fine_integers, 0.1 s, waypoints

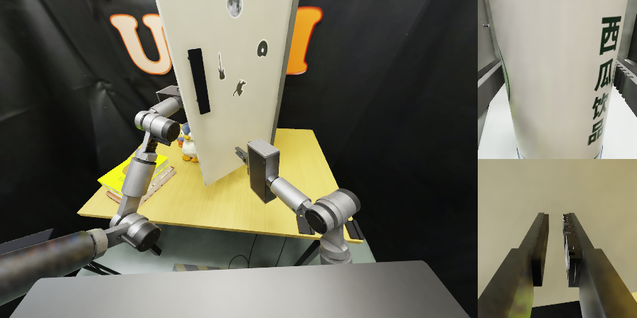R 543 -13 301, 87 46 -16, -14 -8 -99, 10. L 804 112 433, 92 -39 0, -39 -92 1, 64. Base. Head -2 42. Camera 142 -3 634, 74 -2 -67, -4 -100 -1
54316,-1262,30131,-15419,9317,-7913,996,80375,11227,43332,20012,-4033,19949,6417,0,0,0,-329,7309

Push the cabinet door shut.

54348,-1267,30239,-15442,9308,-7882,966,78775,11889,43323,19995,-4209,19880,5897,0,3,-2,-337,7274
